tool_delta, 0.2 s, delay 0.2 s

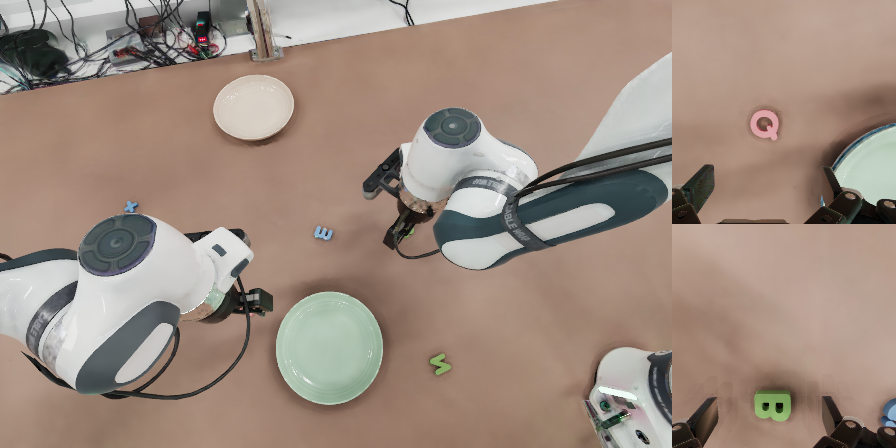R 149 731 292, 0 100 0, 65 0 76, 84. L -178 669 103, 7 100 0, 99 -7 8, 84. Camera 747, 0 92 38, 100 0 0

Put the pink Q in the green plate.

R500500500500500500501 L523492550508500501499
